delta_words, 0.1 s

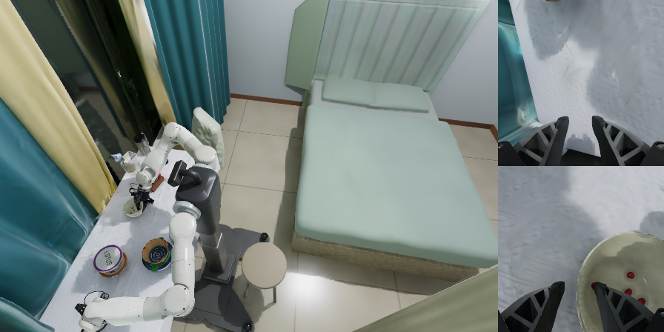R -681 1466 837, -28 86 -43, -93 -14 33, 31. L -709 1327 223, -51 85 14, 79 53 -31, 23. Camera 1519, 0 78 63, 100 0 0

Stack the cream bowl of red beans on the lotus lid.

R right 0 tipaway 0 close 31 L right 0 tipaway 0 open 1
